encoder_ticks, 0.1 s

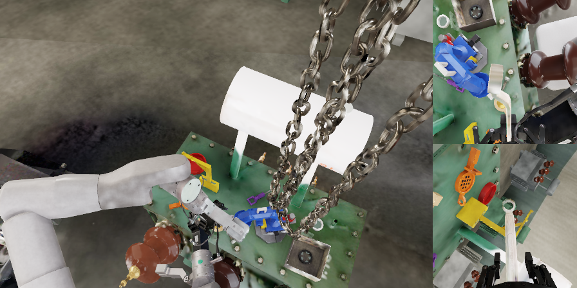R joints 56 7 -98 -103 -78 52 53, 399 180 183, 81 50 -31, -3 56 83, 37. L joints -111 51 107 -109 -40 38 -59, 390 109 232, 9 -34 -93, -97 17 -16, 6. Camera 149 0 1107, 47 22 -86, 43 -90 0
2688,2124,930,875,1165,2638,2646,37,782,2625,3269,807,1594,2481,1372,6

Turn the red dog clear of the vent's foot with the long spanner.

2651,2116,965,897,1146,2602,2638,38,782,2625,3269,807,1594,2481,1372,0
